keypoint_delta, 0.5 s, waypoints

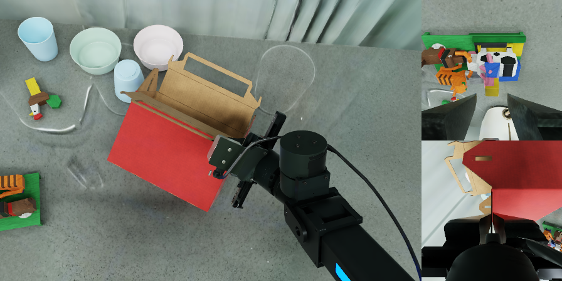R 90 631 277, -49 55 67, -37 57 -73, 3. L -427 692 156, -7 90 43, -98 1 -19, 41. Camera 853, 8 91 40, 100 -8 0

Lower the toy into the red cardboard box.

R466540429482438518494445535 L500500500496500499504500501
